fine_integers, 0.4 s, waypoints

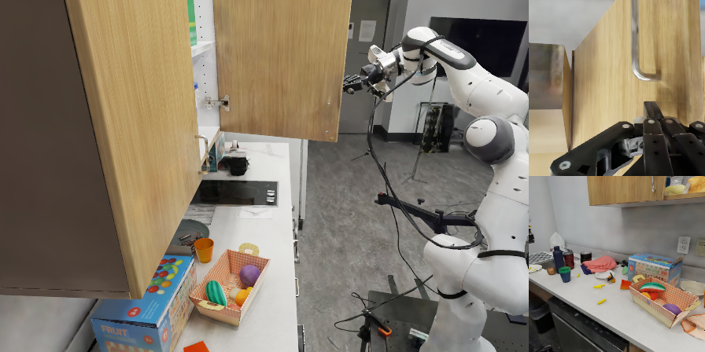R 393 -478 675, 86 34 -39, -37 93 0, 0. Camera 360 767 925, 20 -88 -43, -97 -22 0
39282,-47771,67543,-3787,19409,2453,0

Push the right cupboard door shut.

40645,-38236,67252,-3648,19330,2428,36
